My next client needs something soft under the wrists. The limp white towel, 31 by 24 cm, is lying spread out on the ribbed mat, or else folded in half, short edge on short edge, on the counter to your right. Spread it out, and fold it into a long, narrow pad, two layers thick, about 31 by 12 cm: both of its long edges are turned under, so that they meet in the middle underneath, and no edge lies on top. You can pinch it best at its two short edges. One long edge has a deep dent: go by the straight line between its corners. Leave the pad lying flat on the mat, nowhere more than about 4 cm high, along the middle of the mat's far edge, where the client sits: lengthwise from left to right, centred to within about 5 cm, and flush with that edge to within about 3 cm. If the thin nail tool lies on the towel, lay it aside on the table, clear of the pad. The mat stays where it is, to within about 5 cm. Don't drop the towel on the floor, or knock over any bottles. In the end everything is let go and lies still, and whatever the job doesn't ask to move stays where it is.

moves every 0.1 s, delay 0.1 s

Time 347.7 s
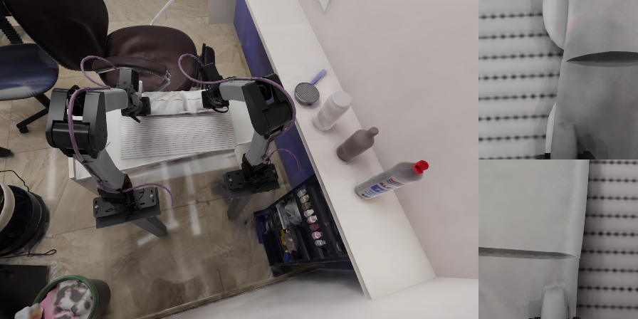C566 R500711404491589545598500520008 L430713390493590544598498519008

R501512498 L498500499
R501508498 L498500500
R501504498 L498499500
R501502498 L498499500
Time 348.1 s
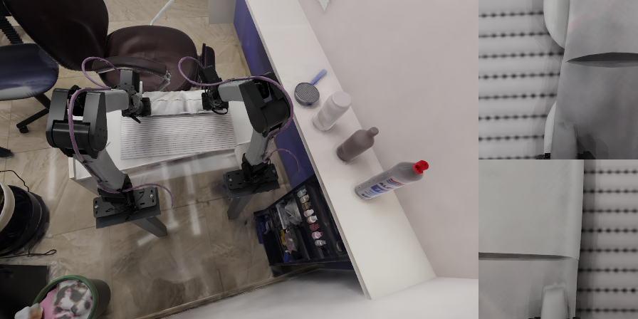C566 R500713404492589545598500518008 L430713390492589544598499520008

R500502498 L498499500
R500502498 L498499500
R501502498 L498499499
R501501498
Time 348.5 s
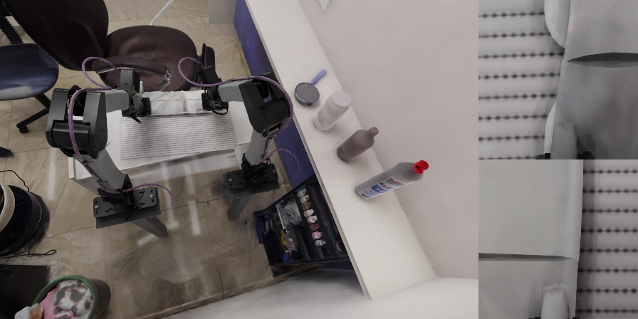C566 R500713404492589546598499518008 L430713390491589544598500520008

R501501498
R501501498
R501501498 L498499500
hold
R501501498
R501501498499499500520 L499499500500500501520
R500501498499499500520 L499499500500500501520
R500500499500499500517 L499499500500500500516
R497496504 L506500500500502497500
R496495506502501503500 L507500500500502497500
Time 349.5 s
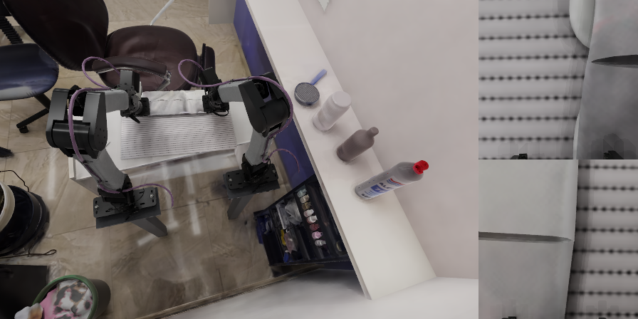C566 R501715402494590543598497519028 L428713390487589544598503522027

R496495506502501503500 L507500500500502497500
R495495506502501503500 L507500500500502497500
R498478506502501503500 L503483499500502497500
R501461506502501503500 L499465499500502497500
R507441507503501503506 L492445498501501498506
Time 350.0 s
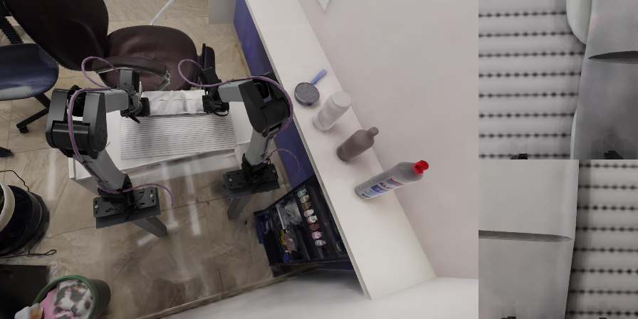C566 R501713402494591542598498519028 L428711388489589543598502522027

R513427507504500503506 L487433499502502499506
R519424504503500501509 L485431494500502500509
R522428498501499499506 L485436488497503500506
R523432494499498498509 L485439486496504500509
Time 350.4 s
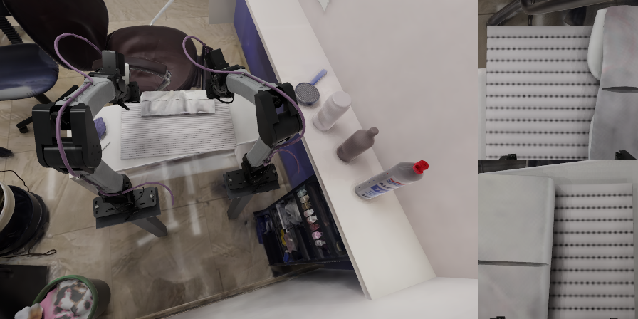C566 R505689407491587549598501517038 L422687391488586550597500524038

R524433492499498498506 L486440484496504500506
R517454491 L492461486495504500500
R510475491498498499500 L500481488495504500500
R505493490497498499500 L505500490494504499500
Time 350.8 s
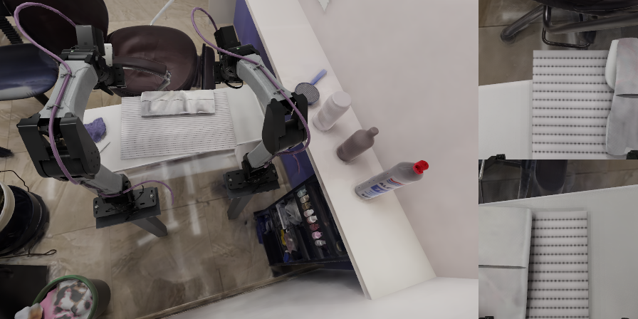C566 R510674406492587549598499518044 L417671388487586550597500524043

R503497494 L505504493495504499500
R502494498 L504501497498504500500
R501493500 L503500500499503500500
R501492501 L502499501
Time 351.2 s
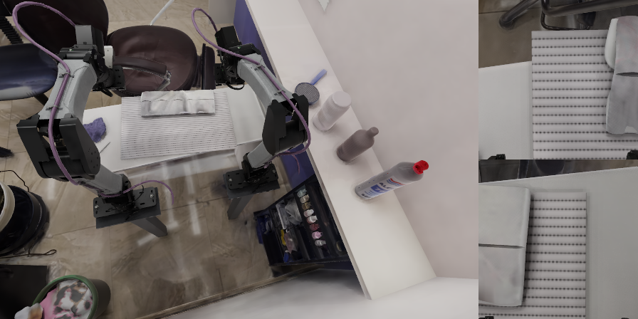C566 R510675405492588546598499519044 L418672387489588547598501522043

R500492502 L502498502
R500492502 L501498502
R499495501 L500498502
R499497501 L500499502
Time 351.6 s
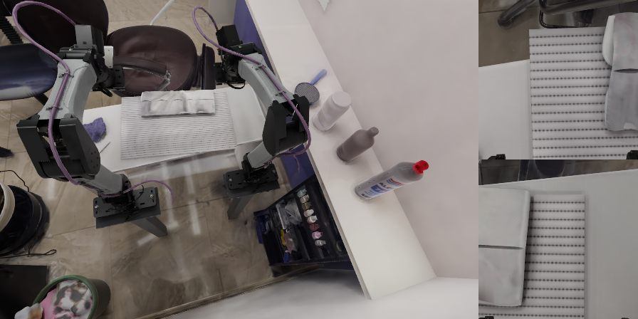C566 R511673405491588547598500519044 L418672387489588547598501521043

hold
hold
hold
hold
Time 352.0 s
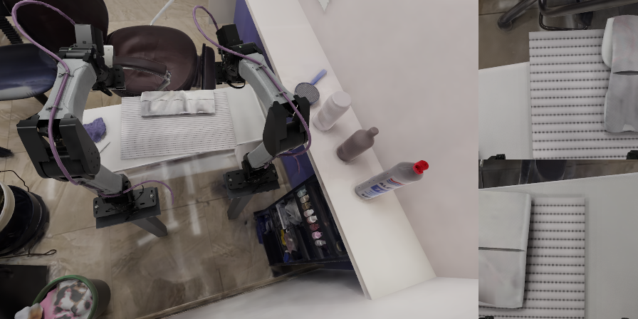C566 R511672405491587548598500519044 L418672387489587547598501521043

hold
hold
hold
hold
